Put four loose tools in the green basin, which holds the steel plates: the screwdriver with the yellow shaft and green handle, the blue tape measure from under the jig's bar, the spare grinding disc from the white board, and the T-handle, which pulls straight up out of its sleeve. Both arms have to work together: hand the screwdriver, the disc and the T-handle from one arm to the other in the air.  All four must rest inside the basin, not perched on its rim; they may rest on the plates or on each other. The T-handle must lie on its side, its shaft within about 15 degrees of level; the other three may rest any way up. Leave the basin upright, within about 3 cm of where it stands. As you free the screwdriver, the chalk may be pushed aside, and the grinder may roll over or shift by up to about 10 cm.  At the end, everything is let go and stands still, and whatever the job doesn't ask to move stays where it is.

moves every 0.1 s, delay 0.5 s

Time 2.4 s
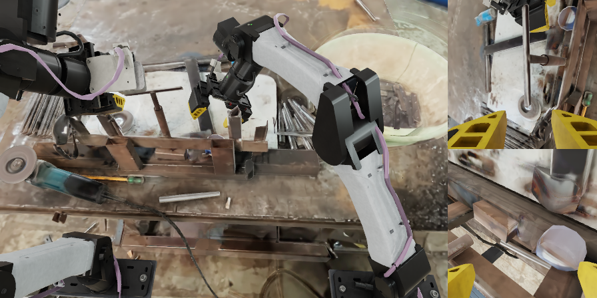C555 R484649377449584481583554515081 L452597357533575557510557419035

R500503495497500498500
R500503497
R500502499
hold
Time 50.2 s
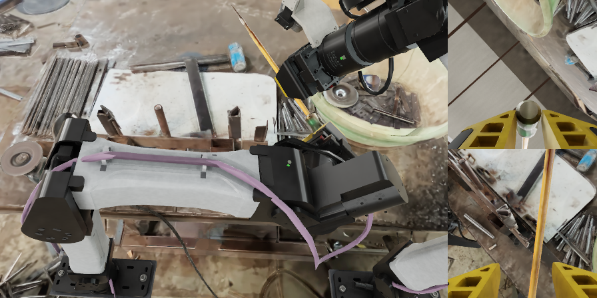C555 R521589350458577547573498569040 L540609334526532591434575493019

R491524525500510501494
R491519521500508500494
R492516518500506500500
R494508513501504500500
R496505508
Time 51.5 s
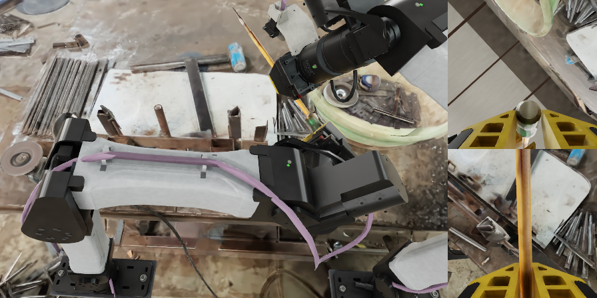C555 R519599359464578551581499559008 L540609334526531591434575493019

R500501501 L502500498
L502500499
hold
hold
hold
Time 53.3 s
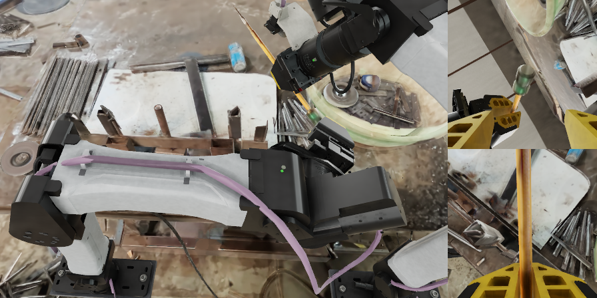C555 R521601366465580549581499559008 L534603329526533591456588481059

R564522525494494493493 L480519497490497500500
R564523525493494493493 L486519497492499504500
R559528523492495494493 L489519497493500506500
R555533522491496494493 L490518497494501507500
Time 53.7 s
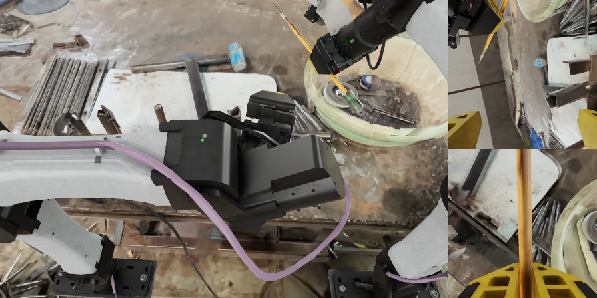C555 R543608380472585545583498556008 L515596332526539589490592463077

R546542517489496494493 L490518497495501507500
R540548516488496494493 L490517497495501507500
R534553515489497493493 L491514498496501506500
R530555516490498493493 L493508499497501504500
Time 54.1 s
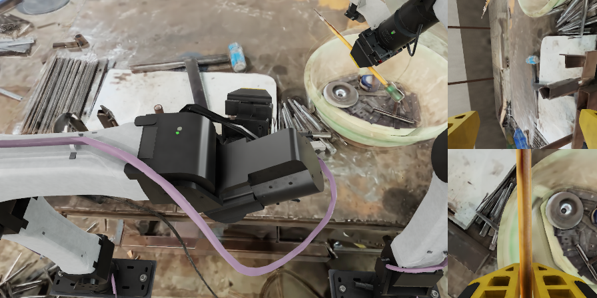C555 R567616391479589540583495555008 L511596332525541588499591458079

R522554513493498495493 L495504499
R517553512496498496493 L498502499
R512552507498498497493
R507554503498498498493
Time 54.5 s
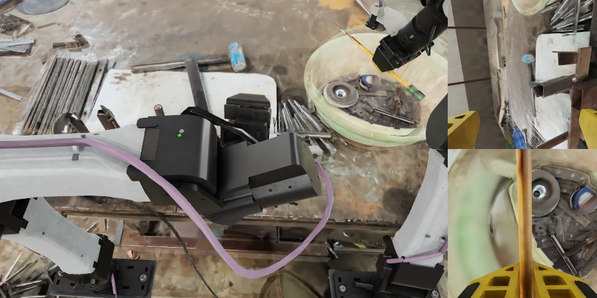C555 R584630399484594530584497555008 L510599332524545586495589455079

R504555500
R502555498498499499493
R502545497
R502535498498499499493
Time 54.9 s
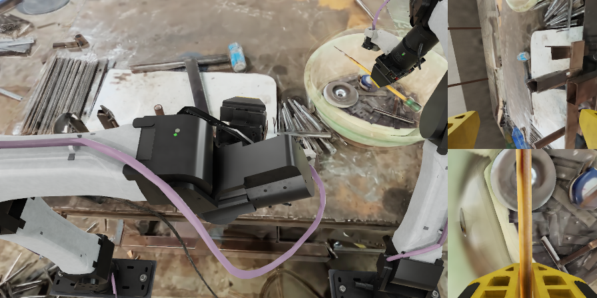C555 R590647403488597523583498555008 L509600331524547585493588453079

R502521500
R501512499
R500509496498499500523
R500508494497499500523
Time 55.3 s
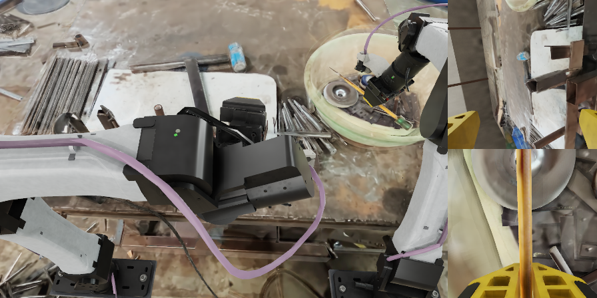C555 R590663402488597520583499556008 L508600331523547585493588453079

R500509493496499500517
R499509492496499500500
R499509491496499500500
R499508492496499500500
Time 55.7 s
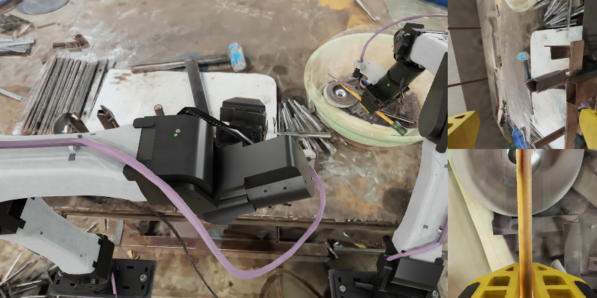C555 R591668403489597521583498556010 L508600331523547585493588453079

R501488489496500501500
R503469487496501502500
R504446485501507503508
R506427487507512503508
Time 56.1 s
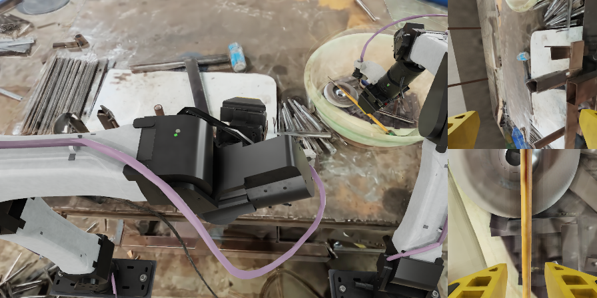C555 R591668403489597521583497556029 L509600331524547585493588453079

R502411480512518504526
R499401475517523505522
R496410473517522506526
R495423474515520506516
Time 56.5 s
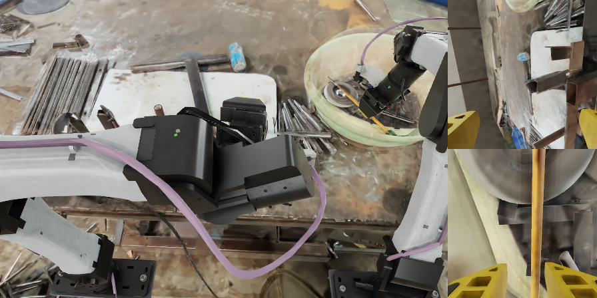C555 R591668400488598516583501556031 L509600331524547585493588453079

R495447482511515506514
R495464487508511505506
R495479492505507505500
R496484496504505504500
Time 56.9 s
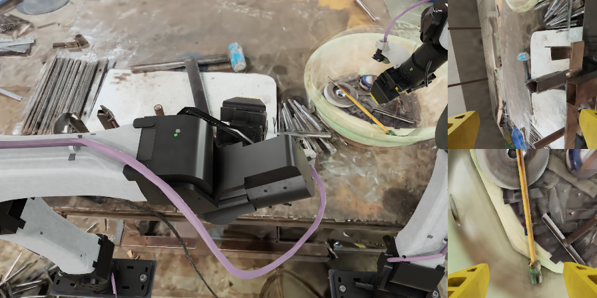C555 R594645394491596528591497542062 L509600331524547585493588453079

R496486498504503503500
R496485498504502502500
R496485499505502502500
R496485499505502502500
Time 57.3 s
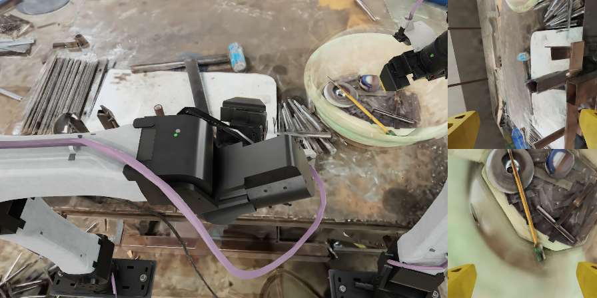C555 R594630388493592538596495529079 L509600331524547585493588453079

R497486499504502501500
R498490500504501501500
R499495501
R500499502
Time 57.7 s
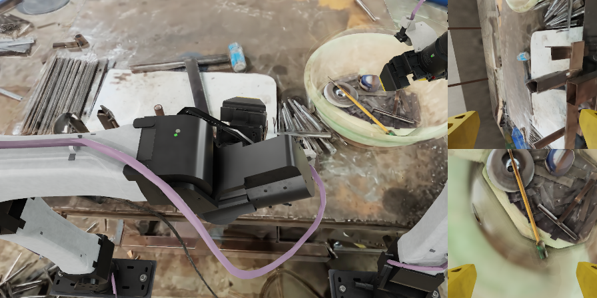C555 R594629388492592538596497527079 L509600332524547585493588453079

R501501502
R502501502
R501501502
hold
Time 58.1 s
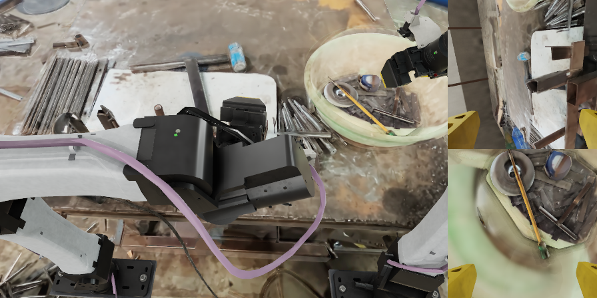C555 R593626387492591541597497525079 L509600332524547585493588453079

hold
hold
hold
hold
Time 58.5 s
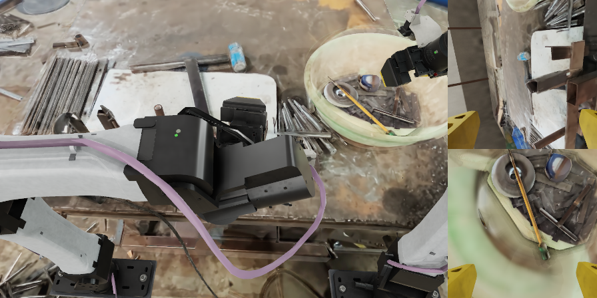C555 R593625387491590542597498525079 L509600332524547585493588453079

hold
hold
hold
hold
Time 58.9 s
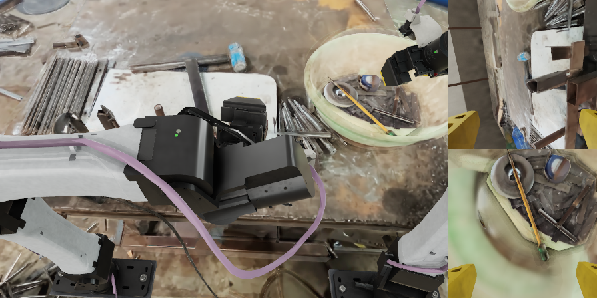C555 R593625388491590542597497525079 L509600332524547585493588453079

hold
hold
hold
hold
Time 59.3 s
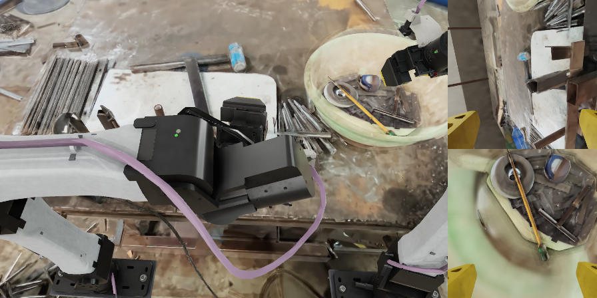C555 R593625388491590542597497525079 L509600332524547585493588453079

hold
hold
hold
hold
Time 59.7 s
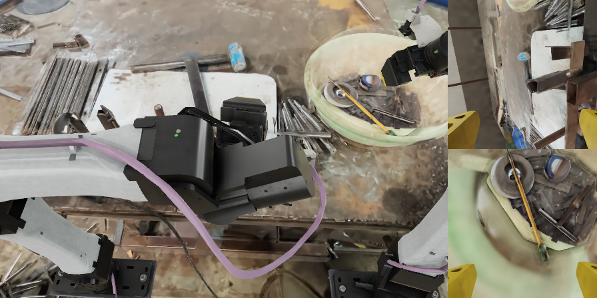C555 R593625388491590542597497525079 L509600332524547585493588453079

done
